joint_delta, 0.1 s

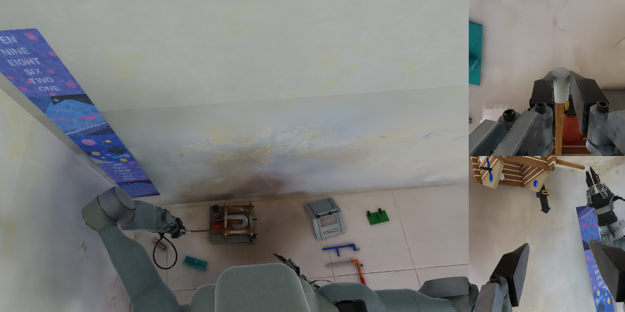R joints -68 10 -57 126 -159 -33 -35, 171 -107 315, 67 64 -37, -64 75 14, 55. L joints -30 -59 140 -89 121 6 -8, 351 262 109, -1 -25 -97, 100 -3 0, 14. Camera 64 36 1572, 41 -3 -91, -8 -100 -1

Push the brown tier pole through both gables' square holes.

R500500500500500500500501 L494489494504496496487486
